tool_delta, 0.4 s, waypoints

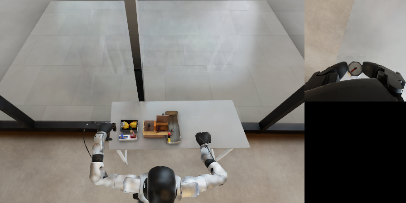R 344 1157 406, 39 91 9, -35 6 94, 24, tips -20 83 123, -18 115 115, -53 60 56. L -264 1035 407, 17 98 -6, 27 1 96, 48, tips 4 54 129, 5 110 133, 42 40 59. Camera 1204, -1 85 53, 100 1 0

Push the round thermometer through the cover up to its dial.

R601540388470485452476i500500500 L500500500500500500506t500501500i500499500m500500500
